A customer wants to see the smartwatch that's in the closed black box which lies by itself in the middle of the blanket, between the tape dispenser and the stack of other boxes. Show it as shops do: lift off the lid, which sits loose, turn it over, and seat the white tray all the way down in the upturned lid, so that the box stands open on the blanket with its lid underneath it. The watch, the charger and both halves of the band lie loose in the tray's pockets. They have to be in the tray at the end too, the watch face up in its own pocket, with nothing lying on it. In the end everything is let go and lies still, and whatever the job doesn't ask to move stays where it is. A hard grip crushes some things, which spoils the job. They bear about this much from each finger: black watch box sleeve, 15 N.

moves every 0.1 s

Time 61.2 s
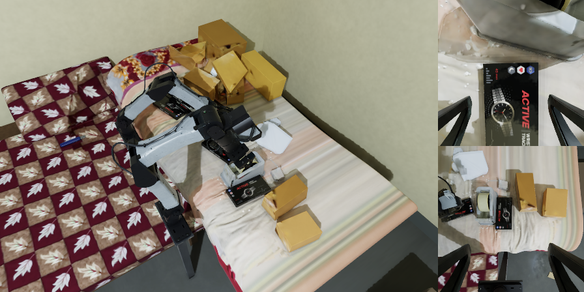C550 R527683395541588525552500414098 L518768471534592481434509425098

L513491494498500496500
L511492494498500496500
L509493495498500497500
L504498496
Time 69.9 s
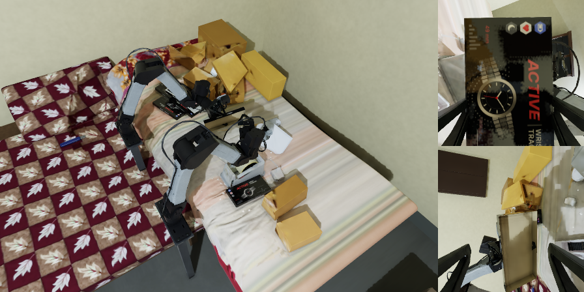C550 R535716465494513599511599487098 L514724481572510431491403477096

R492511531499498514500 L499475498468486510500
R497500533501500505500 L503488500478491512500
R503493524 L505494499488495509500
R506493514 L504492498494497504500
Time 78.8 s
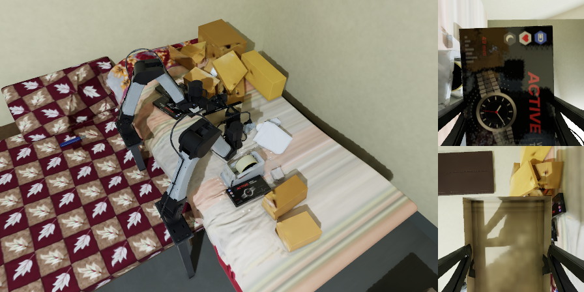C550 R520720486489501599496600499096 L515719485579501439501400499098

R524500488500507499500 L498501559499486501500
R531499484500509499500 L496501562499485501500
R512501489498499490500 L493501564499485501500
R490504496495488482500 L491501565499485501500
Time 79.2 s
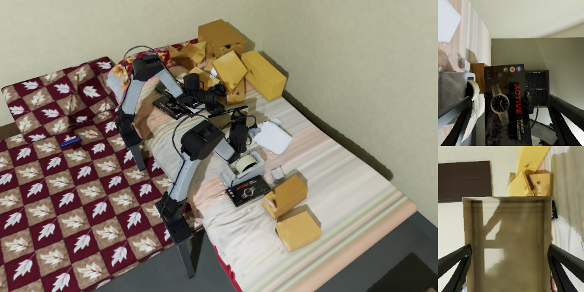C550 R526724482493507600495600493096 L514719505588501453501400500098

R472500501495478473500 L488501562499485501500
R466490503498473466500 L487501557499486501500
R464480503502470460500 L487501548499488501500
R464472504507467456500 L487501544499489501500
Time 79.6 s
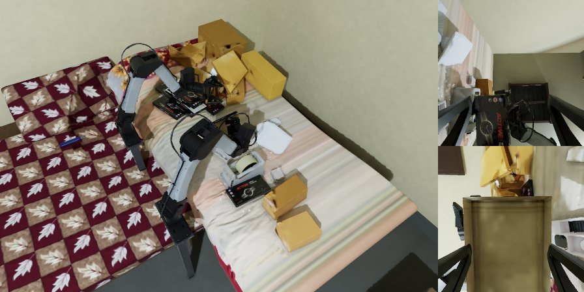C550 R516734480469527591511596475096 L510719523594501466501400500098

R463469506511465454500 L491501528499493501500
R465473506513465453500 L495501515499496501500
R467478506514465453500 L497501506
R470483506514465453500 L498501504
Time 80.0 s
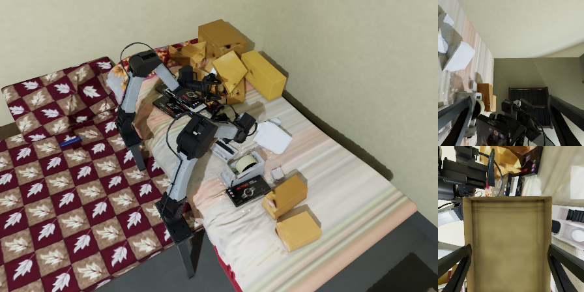C550 R503731480448542575545587483096 L509719528595501469501400500098

R473493506513465453500 L498501504
R475504504511466455500 L498501504
R476514502508467457500 L498501504
R477519499505468459500 L499501502
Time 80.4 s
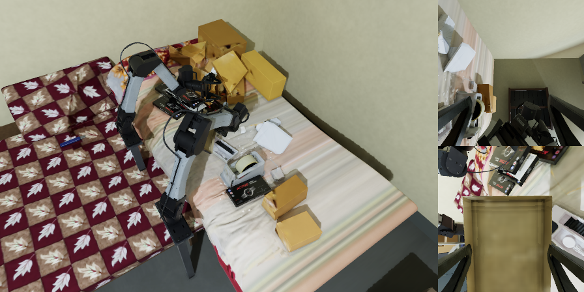C550 R492732480443559557576565508096 L508719529595501470501400500098

R478520497504468461500
R479520496503468462500
R480521495503469463500
R480521494502470463500
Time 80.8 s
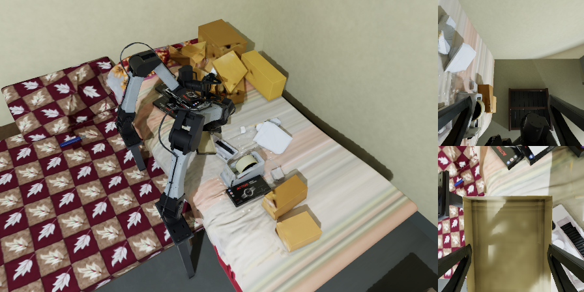C550 R482739478450577540586537535096 L508719529596502470502400500098

R480521491502470464500
R480522486501471465500
R485522486502471465500
R489520488504471466500
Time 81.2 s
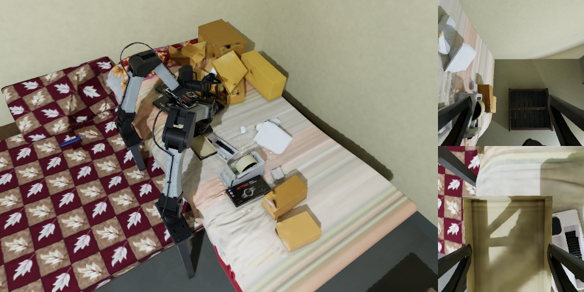C550 R473750475466591525578512561096 L508719529596502471502400500098

R494522491504480475500
R496525493503488484500
R500531495502495490500
R501539496501498494500
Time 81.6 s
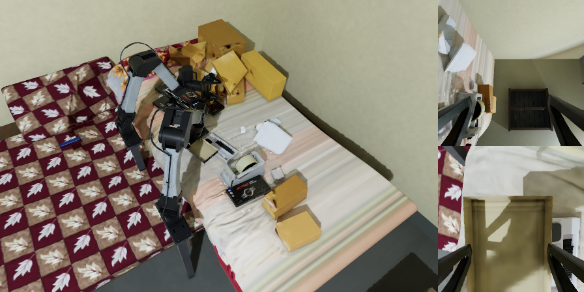C550 R471759475477594526570497571096 L508719529596502471502400500098

R499549494499499496500
R498556490497499498500
R497542490496499498500
R497526492497499499500
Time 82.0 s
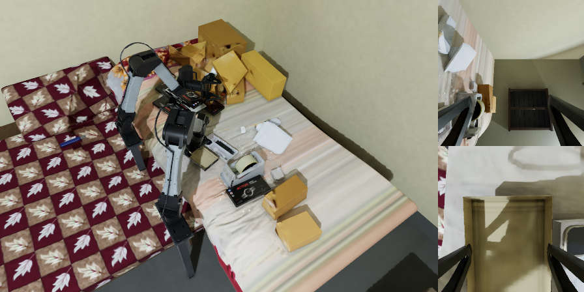C550 R471774473478595524570498571096 L508719529596502471502400501098

R498515496
R498513497
R498516495
R497517494
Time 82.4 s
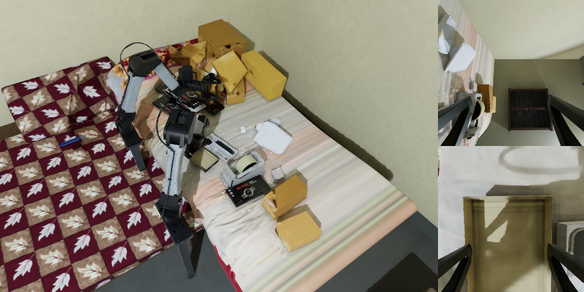C550 R472778474478594525570497571096 L508719529596502471502400501098

R497512494
R497507494
R498507494
R498507494
R497507494
R497507494
R498507494
R498506494
R498506494
R498506494
R498507494
R498506494
R498506494
R499503497499499499504
R500500500500500500500
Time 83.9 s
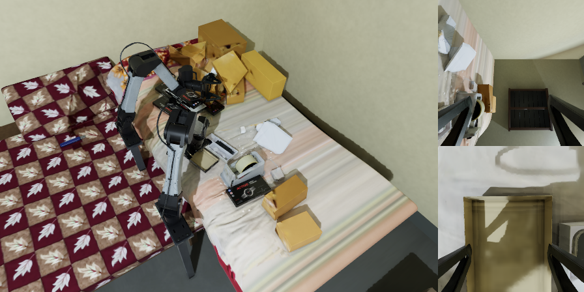C550 R472779474478594525570497571097 L508719529596502471502400501098

R501489505503500499500
R502478510506500499500
R506465512506500499500
R509452513506500499500
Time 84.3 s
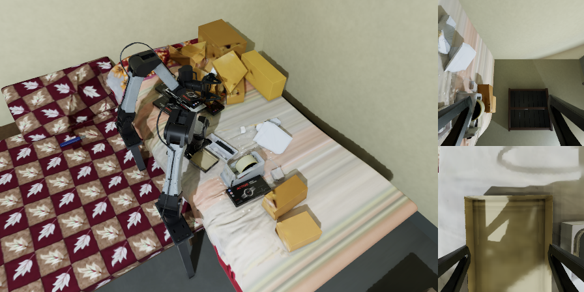C550 R471777473478595523570499572098 L508719529596502471502400501098

R520444520502499496500
R531442528499498494500
R545448532496499492500
R552461530493498490500
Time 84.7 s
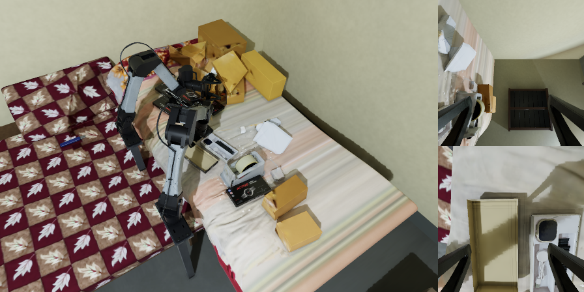C550 R477762478479596517569503573098 L508719529596502471502400501098

R553476523489498490500
R553481520487497490500
R539486516494498491500
R526492512501498493500
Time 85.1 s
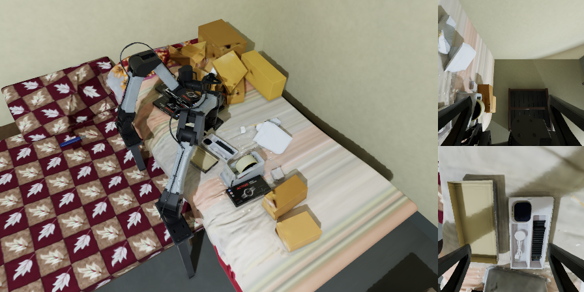C550 R491756484485599501568509573098 L508719529596502471502400501098

R513494503501499495500
R508495502501499497500
R507496501
R507497501
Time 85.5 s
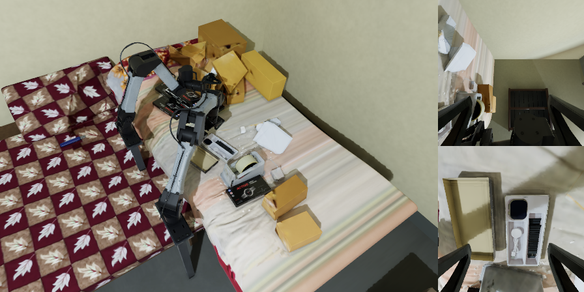C550 R493755485487599501567508574098 L508719529596502471502400501098

R506497500
R504498500
R503499500
R501499500
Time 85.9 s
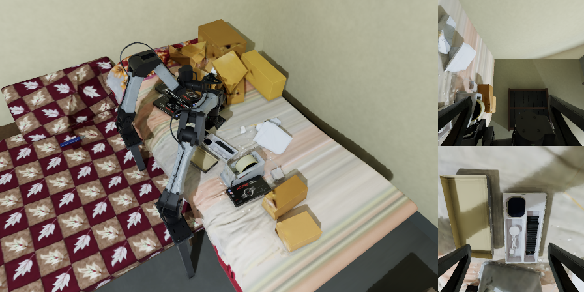C550 R494754485489599502567507574098 L508719529596502471502400501098

hold
hold
hold
R505514502501500501460
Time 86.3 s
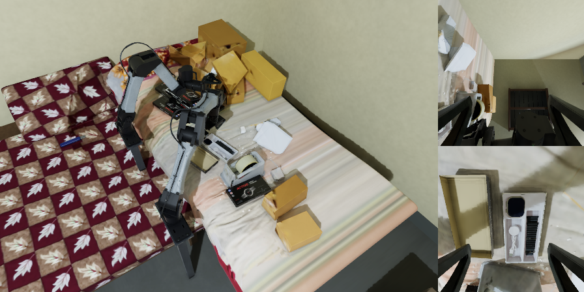C550 R494754485489599502567506574088 L508719529596502471502400501098

R510527504502500501460
R513539503501500502460
R510546498499500503469
R507546498499500504481
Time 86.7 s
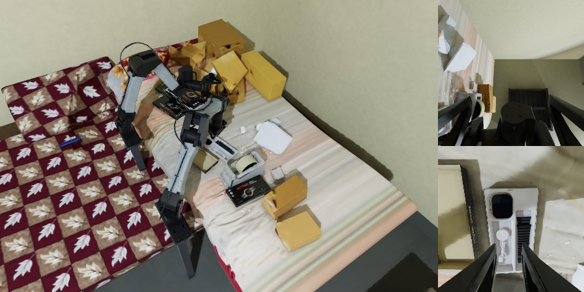C550 R500765488490599506568503573031 L508719529596502471502400501098

R505542499500499505495
R501535498500499504500
R498529497499499504500
R494524497499499504500
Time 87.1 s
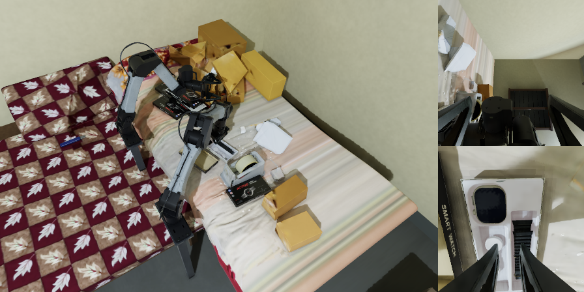C550 R503775488489599506568504573029 L508719529596502471502400501098

R493522498500499503500
R493516498
R493511496499500503500
R493507496499500503500
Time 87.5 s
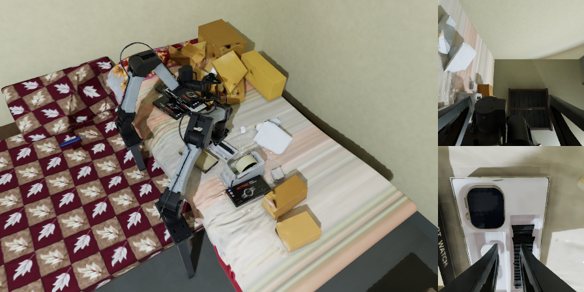C550 R503778488489599506568503573029 L508719529596502471502400501098

R493507497499500503500
R493507497499500503500
R493507497499500503500
R494506497
R496504498
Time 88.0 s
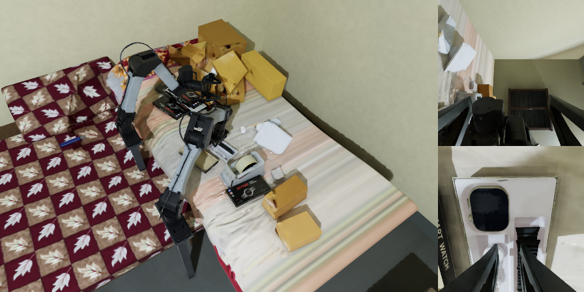C550 R502779487487599506568505573029 L508719529596502471502400501098

R497501500
hold
hold
hold
R500500500500500500494
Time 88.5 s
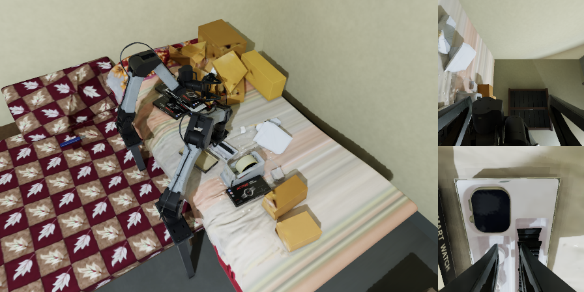C550 R501780487486599506568505573027 L508719529596502471502400501098

R500500500500500500494
R500500500500500500488
R500500500500500500488
R500500500500500500490
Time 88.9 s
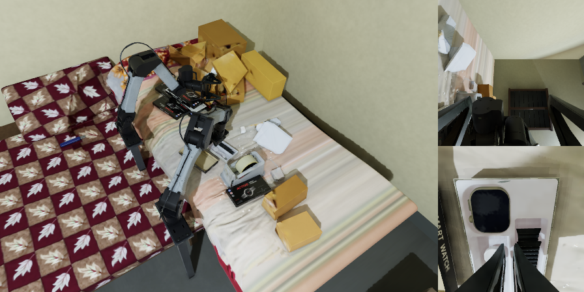C550 R501780487486599506568505573012 L508719529596502471502400501098

R500500500500500500493
R500500499500500500494
R500500499500500500495
hold
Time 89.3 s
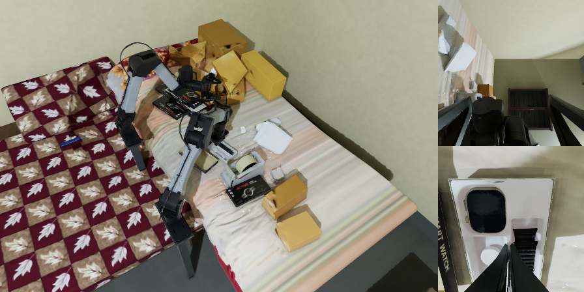C550 R501780487486599506568505573004 L508719529596502471502400501098

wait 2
R501487504502500499504
R503474508505500498500
R504461510508500497500
R505449513511500496500
R498437509511500495500
R492429504510500496500
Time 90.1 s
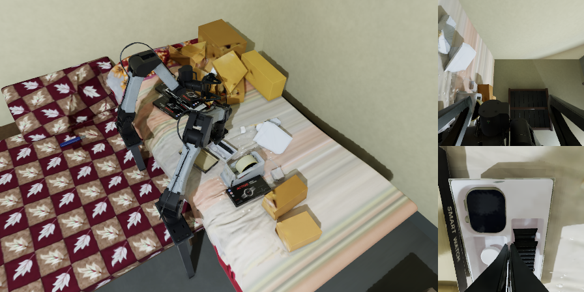C550 R501774486487599508568503574004 L508719529596502471502400501098

R483435493507501493500
R474446485505501490500
R466459478503501488500
R466465474501502487500
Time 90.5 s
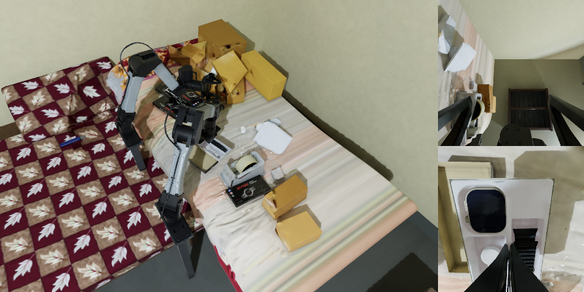C550 R490764477492599508566499575004 L508719529596502471502400501098

R472470475501504486500
R478474478502505485500
R485484485503504488500
R490493489504504491500
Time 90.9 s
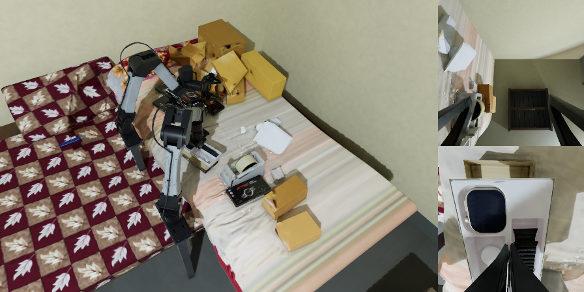C550 R480764467501600504566496575004 L508719529596502471502400501098

R496503495505504494500
R497508497505503495500
R500499503505502496500
R501490506504501496500
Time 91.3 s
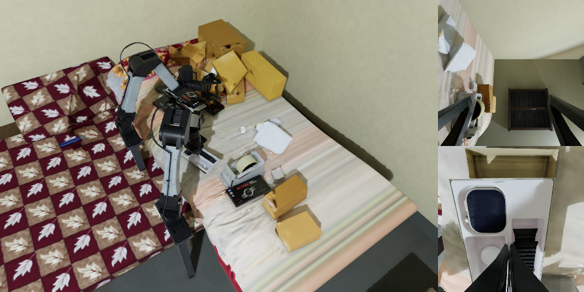C550 R478770464503600504568495573004 L508719529596502471502400501098

R503485510504501496500
R503485510505501496500
R503485511505501497500
R503485510505501497500
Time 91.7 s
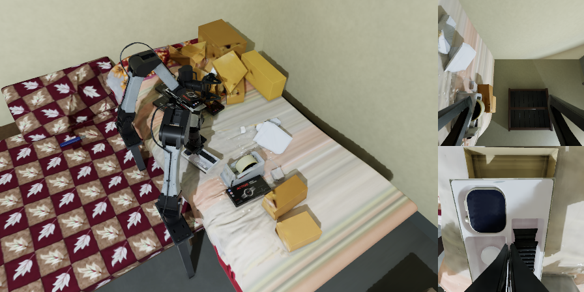C550 R478770464504600505568494573004 L508719529596502471502400501098

R503485510504501497500
R502486509504500498500
R502488509504500498500
R502491507
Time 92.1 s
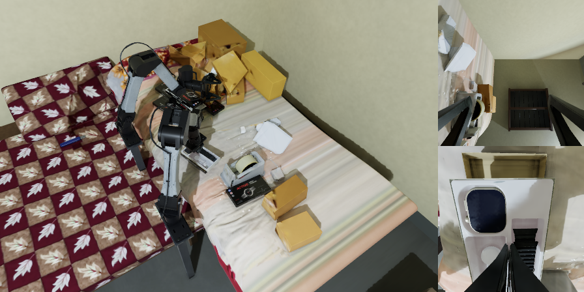C550 R478767465506600507568491572004 L508719529596502471502400501098

R501495505
R500498503
hold
hold
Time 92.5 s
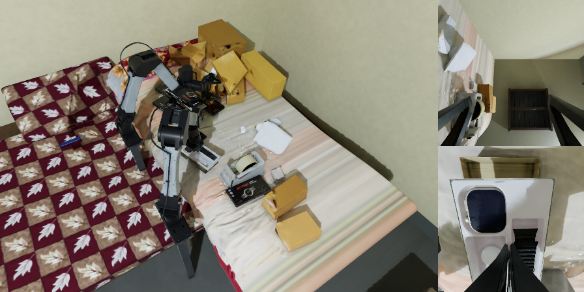C550 R478766466507599509568489572004 L508719529596502471502400501098

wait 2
R498504503
R496507505
R495511507
R495516506498499500500
R495521504497499500500
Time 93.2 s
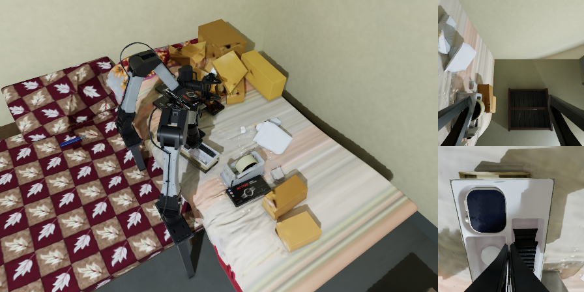C550 R477765470507599512567486573004 L508719529596502471502400501098

R495526502495499500500
R496524498495500500500
R498520496496500501500
R500516495496500501500
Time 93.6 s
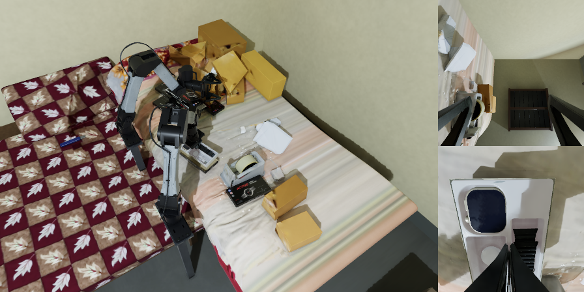C550 R476767472507599512567486573004 L508719529596502471502400501098

R500516494496500501500
R500516493496500501500
R500516493495500500500
R500514494496500500500
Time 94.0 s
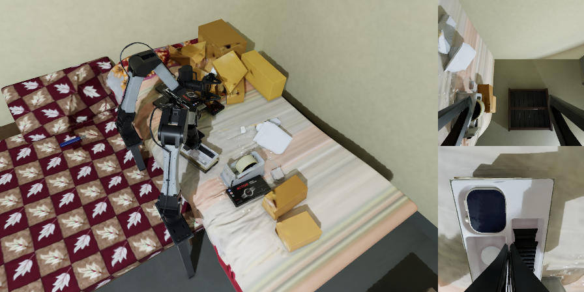C550 R476770471507599510567488573004 L508719529596502471502400501098

R501510496
R500504498
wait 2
R496502499499499500500
R492504499499498500500
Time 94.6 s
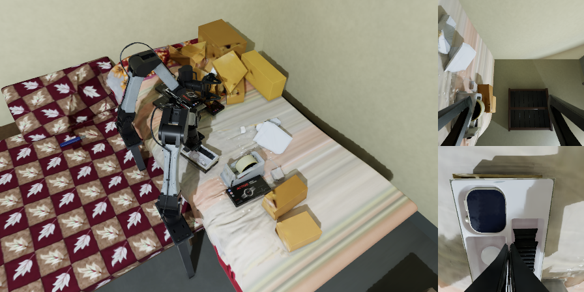C550 R475771470507599508567489574004 L508719529596502471502400501098

R487505499499497500500
R484505499498496500500
R488508496497497501500
R492512494496498501500
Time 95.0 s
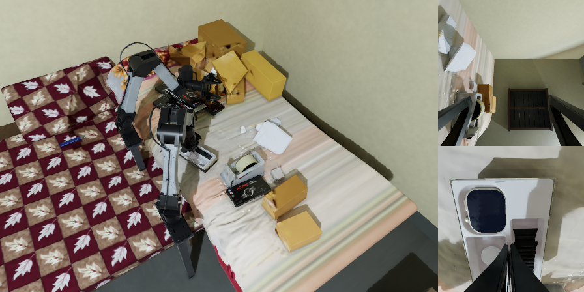C550 R472773470506600507564490576004 L508719529596502471502400501098

R495514492495499501500
R494514492495499500500
R493513492495498500500
R493515491495498501500
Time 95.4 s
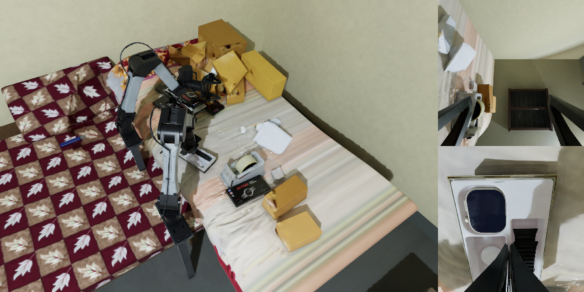C550 R471776469507600504563492577004 L508719529596502471502400501098

R493519489494499501500
R492523487493498502500
R493518488493499503500
R494513490493499504500
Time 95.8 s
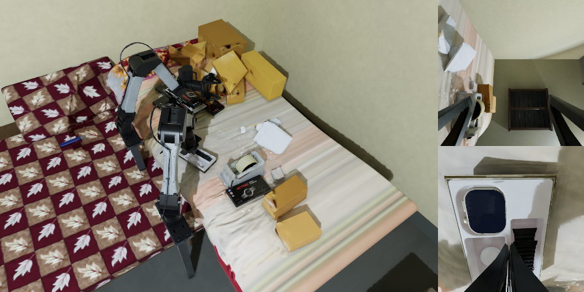C550 R472776469508600503563493577004 L508719529596502471502400501098

R495509492494500505500
R496505494495500506500
R495505494496500506500
R494505495497500505500
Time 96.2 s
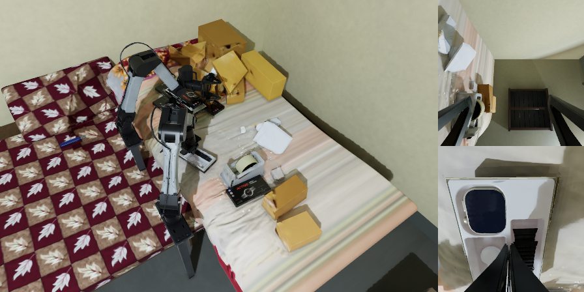C550 R471776470506600501563495577004 L508719529596502471502400501098

R495504495497500504500
R496504495497500504500
R496504495498500504500
R496504495498500504500
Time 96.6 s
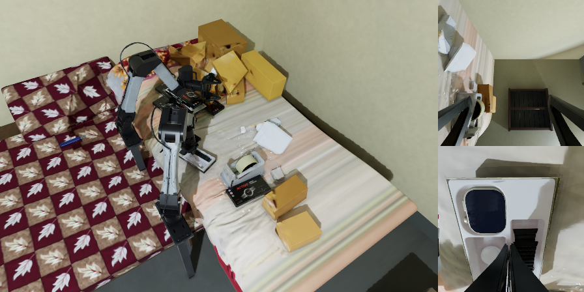C550 R470777469505600501564497577004 L508719529596502471502400501098

R497503495498499503500
R499502496
R499502496
R500502497
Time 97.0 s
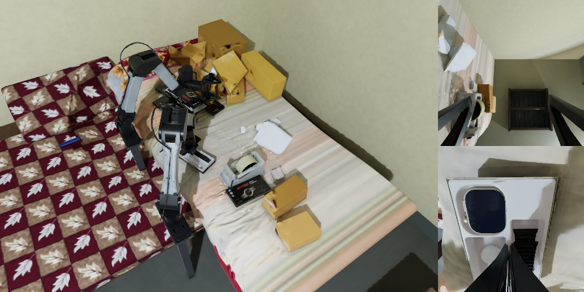C550 R470777469502600500564499577004 L508719529596502471502400501098

R500502497
R500502497
R500502498
R500502498
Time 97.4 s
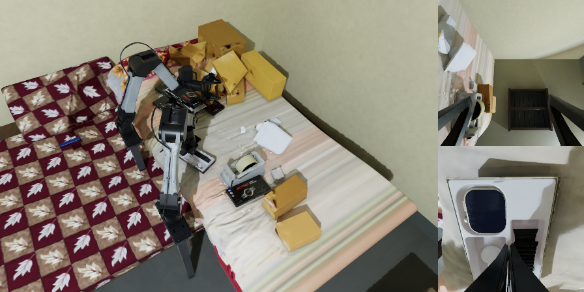C550 R470777469502600500563499577004 L508719529596502471502400501098

R500501498
R500501498
R500501498
R500501498
R500501498
R500501498
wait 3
R500501499499501499519
R500501499499501499519
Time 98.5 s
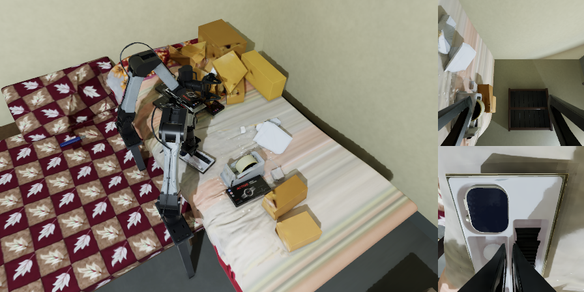C550 R469778467502600497563501578016 L508719529596502471502400501098

R501499503502501499511
R502496507503501499500
R502496505
R502496505
R501487509505501499500
R501478513508500499500
R502470517510500499500
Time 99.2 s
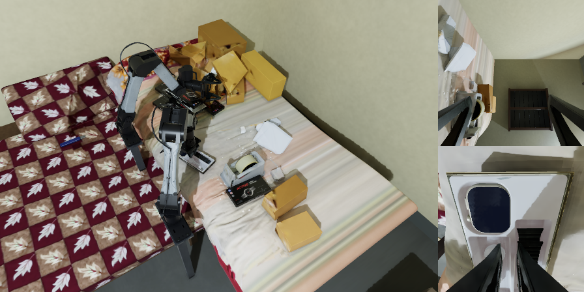C550 R469778467502600498563501578022 L508719529596502471502400501098

R502462519512500499500
R504452514510500500500
R506445507507500500500
R508441503505500500500
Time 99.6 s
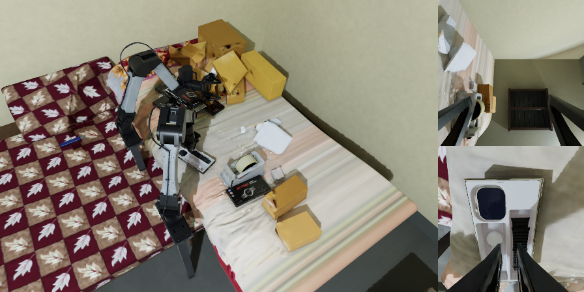C550 R470767468502600501563498578022 L508719529596502471502400501098

R511438507507500499500
R513436510508500499500
R512435509508499499500
R510452510508499499500
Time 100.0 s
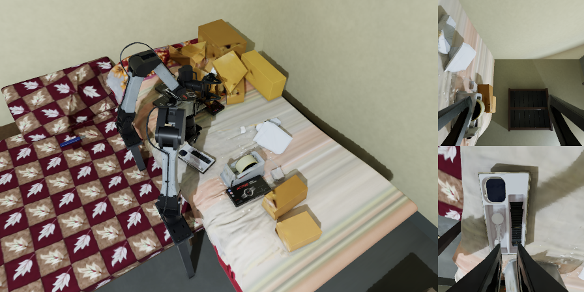C550 R472752467502600502563497577022 L508719529596502471502400501098

R507468510508499499500
R504480507505499500500
R504483506504500500500
R504483507505500500500
